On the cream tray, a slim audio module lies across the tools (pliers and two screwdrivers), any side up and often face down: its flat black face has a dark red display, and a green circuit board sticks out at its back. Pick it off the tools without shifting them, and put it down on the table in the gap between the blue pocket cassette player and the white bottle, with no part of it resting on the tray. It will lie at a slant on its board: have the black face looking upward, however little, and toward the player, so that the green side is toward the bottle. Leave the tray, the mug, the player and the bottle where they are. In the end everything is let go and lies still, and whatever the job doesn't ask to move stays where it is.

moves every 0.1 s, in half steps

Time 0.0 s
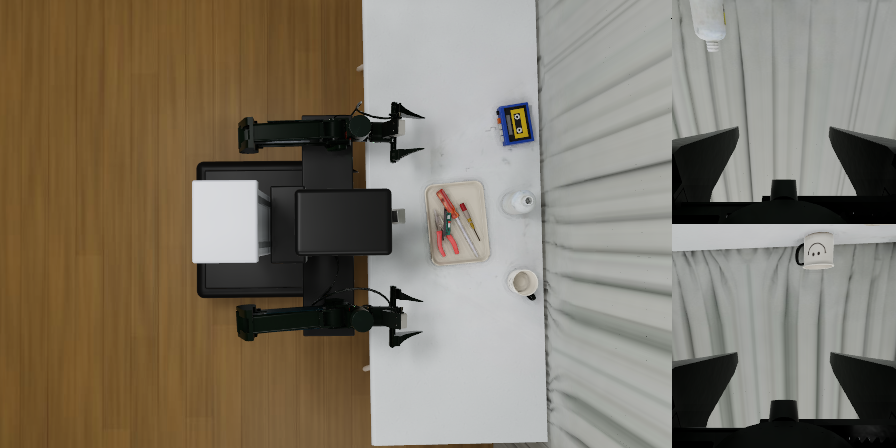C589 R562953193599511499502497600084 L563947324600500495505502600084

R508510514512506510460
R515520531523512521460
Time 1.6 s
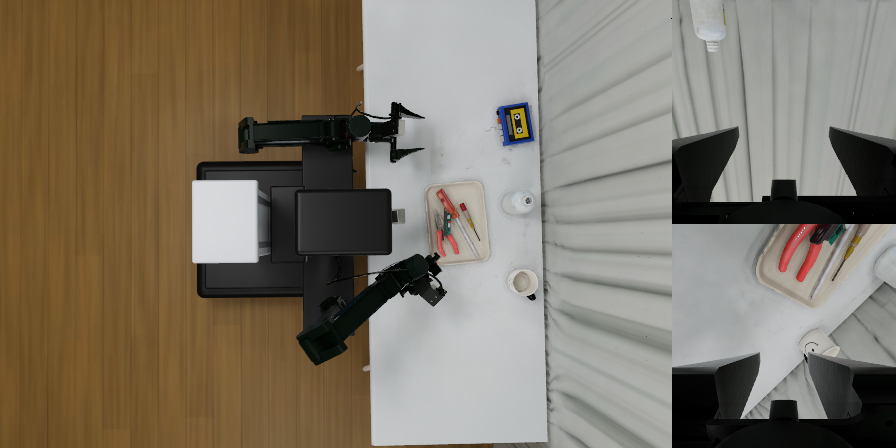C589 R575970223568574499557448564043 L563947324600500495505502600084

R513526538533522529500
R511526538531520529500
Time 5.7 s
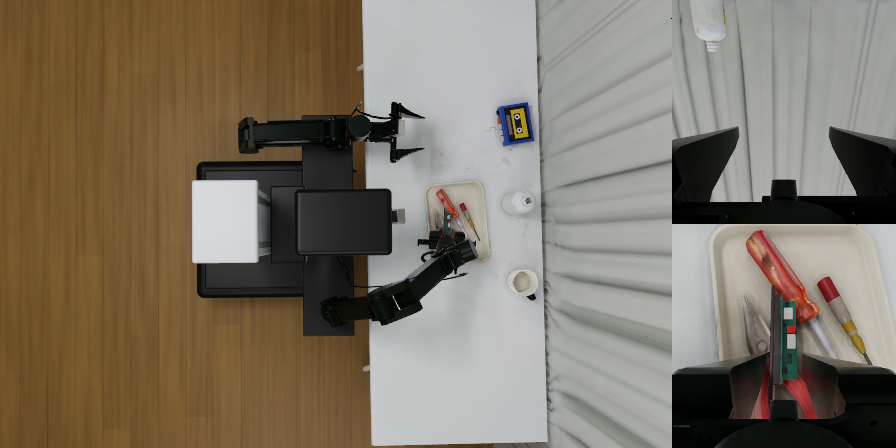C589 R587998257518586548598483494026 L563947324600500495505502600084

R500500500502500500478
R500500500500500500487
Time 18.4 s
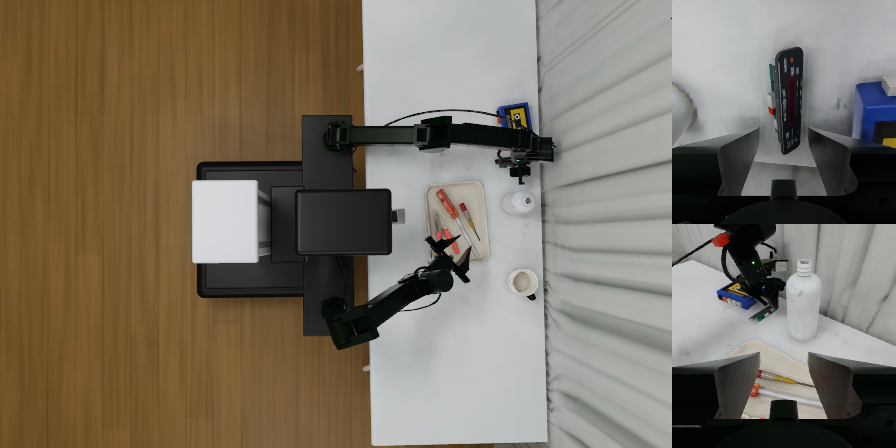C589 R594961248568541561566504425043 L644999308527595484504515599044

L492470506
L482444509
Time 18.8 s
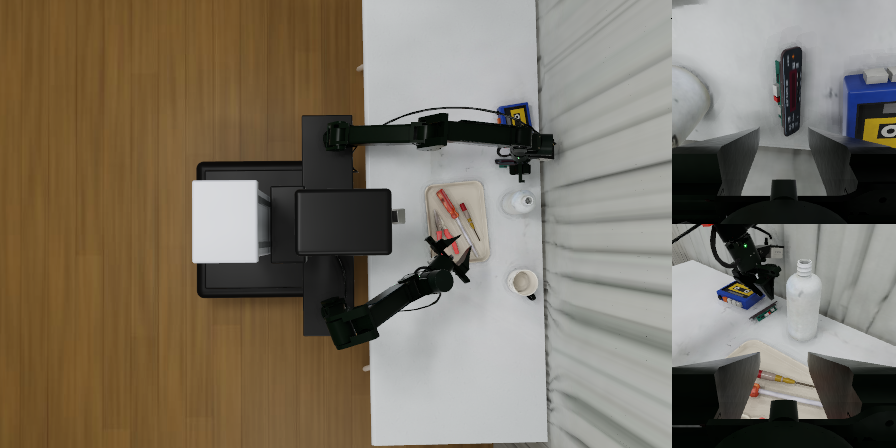C589 R594961248568541561566504425043 L640989309527595484503516599044

L440438510
L462466507
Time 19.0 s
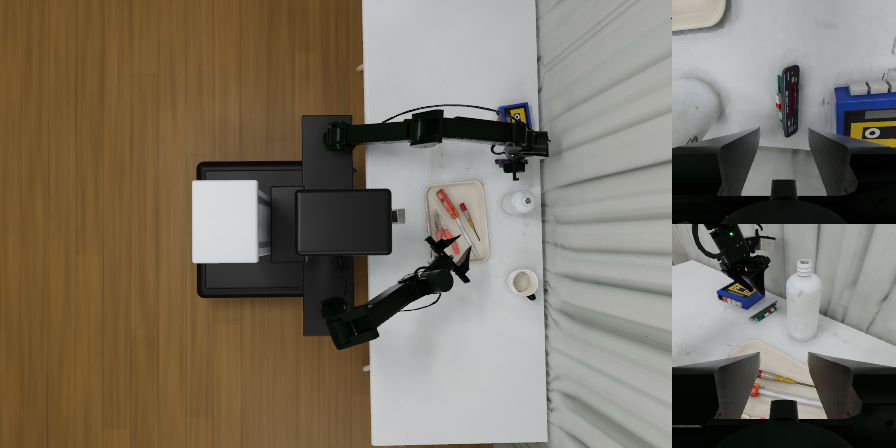C589 R594961248568541561566504425043 L634984309526595484503516599044

L492486504
L502502502
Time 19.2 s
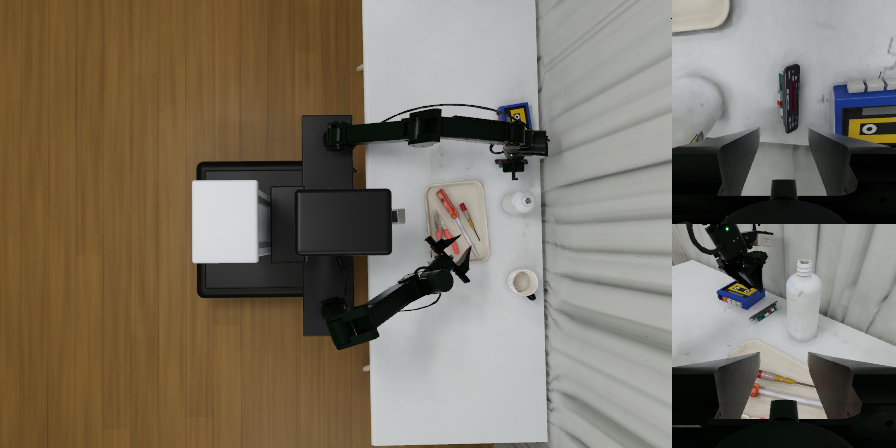C589 R594961248568541561566504425043 L634983310527595484503516599044

L500504504
L500504504
L500504504
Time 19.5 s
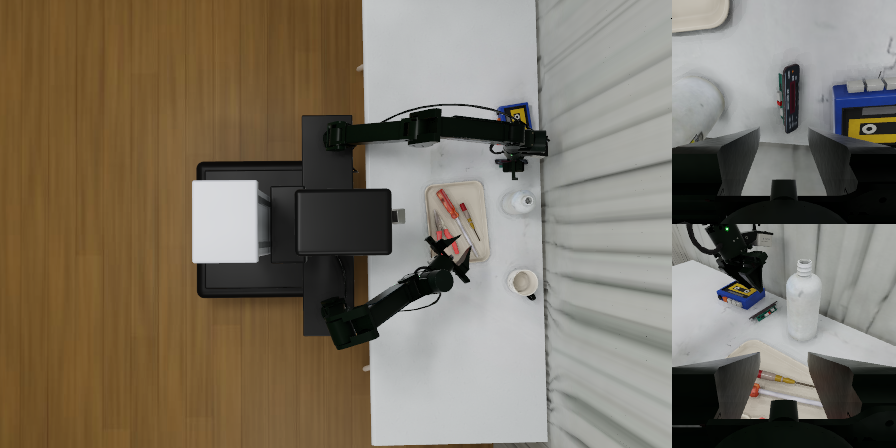C589 R594961248568541561566504425043 L634983310527595484504516599044

L500504502
hold
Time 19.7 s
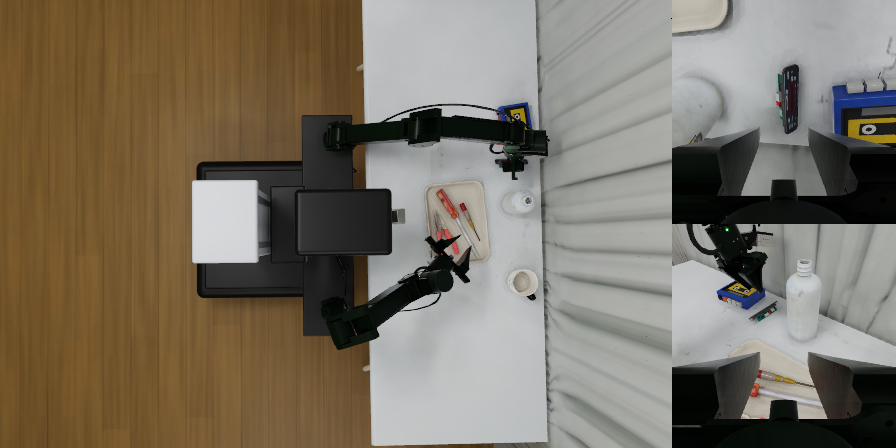C589 R594961248568541561566504425043 L634983310527595484504516599044

hold
hold
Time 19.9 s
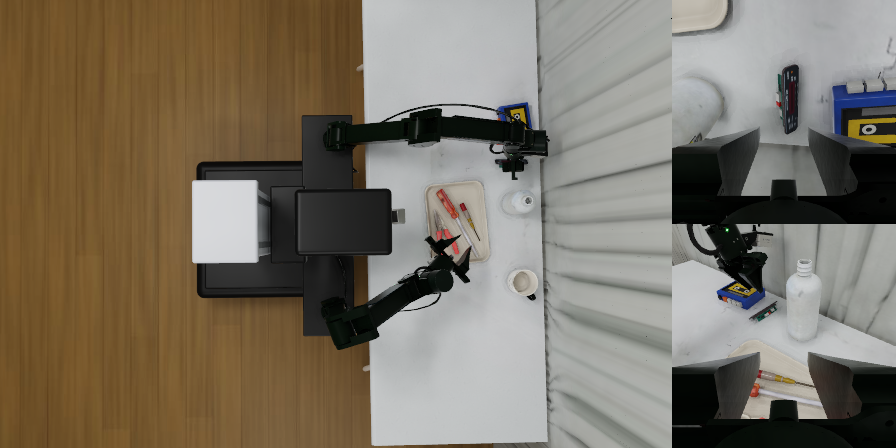C589 R594961248568541561566504425043 L634983310527595484504516599044

hold
hold
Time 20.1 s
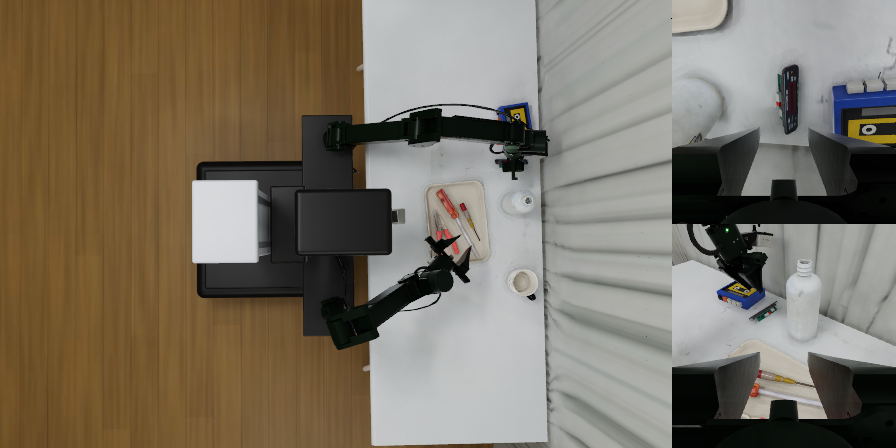C589 R594961248568541561566504425043 L634983310527595484504516599044

hold
hold
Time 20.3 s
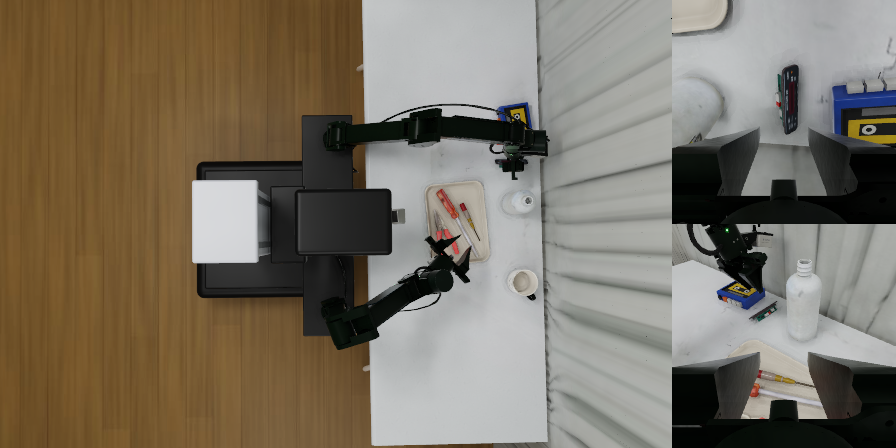C589 R594961248568541561566504425043 L634983310527595484504516599044

hold
hold
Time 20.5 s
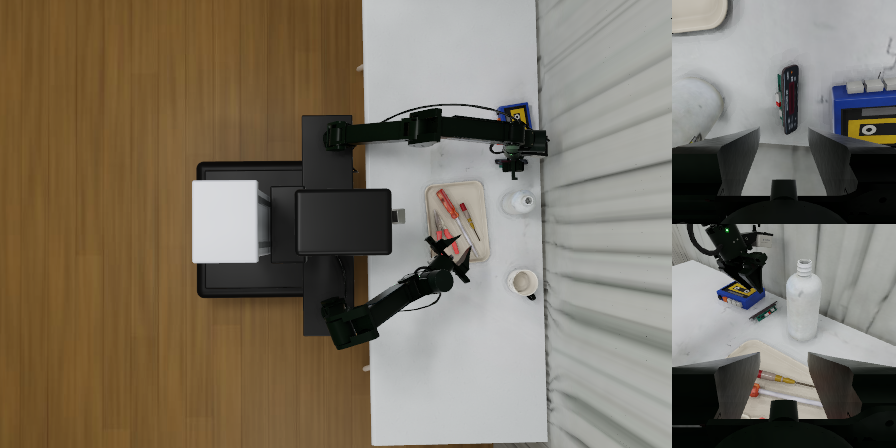C589 R594961248568541561566504425043 L634983310527595484504516599044

hold
hold
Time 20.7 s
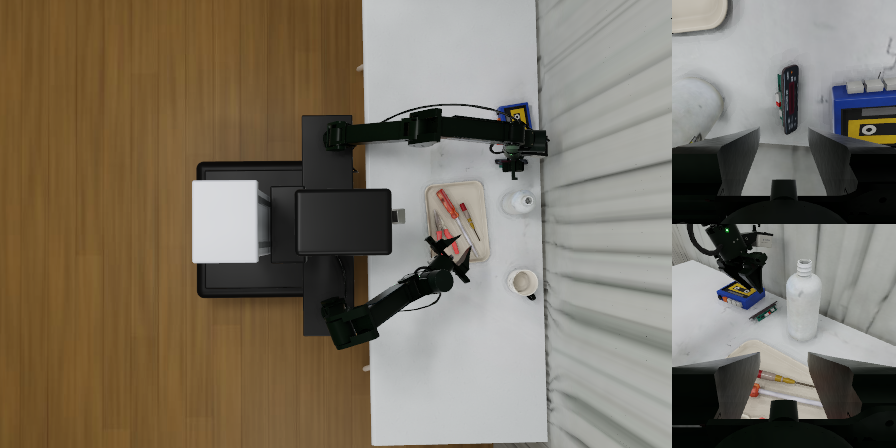C589 R594961248568541561566504425043 L634983310527595484504516599044

hold
hold
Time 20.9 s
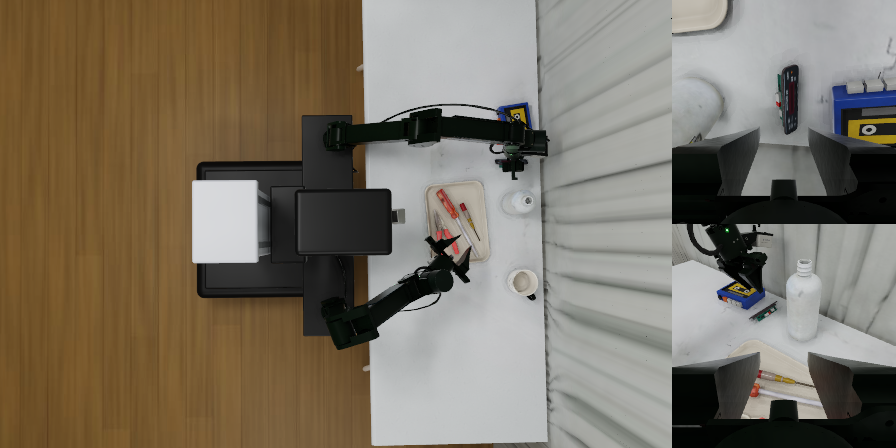C589 R594961248568541561566504425043 L634983310527595484504516599044

done
